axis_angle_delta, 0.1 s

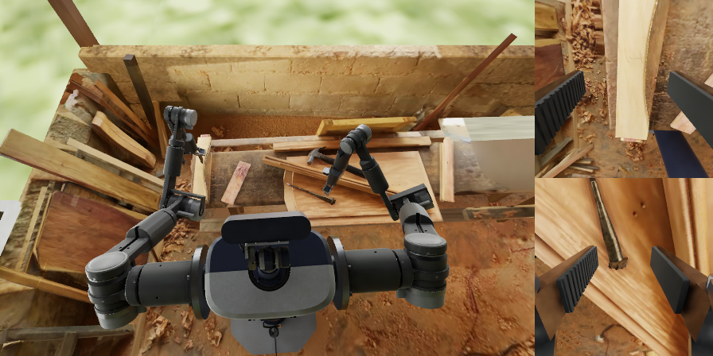R 411 -286 97, 0 0 -100, 75 -67 0, 52. L 577 318 110, -1 0 -100, 1 -100 0, 75. Camera -110 -4 1253, 45 -1 -89, -6 -100 -2

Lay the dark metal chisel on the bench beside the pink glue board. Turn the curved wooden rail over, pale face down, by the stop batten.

right position: -0.6 3.1 0.1; rotation: 0.02 0.01 1.00 10.9; gripper: 5.5
left position: 1.3 -0.7 -0.2; rotation: 0.13 -0.18 -0.98 2.6
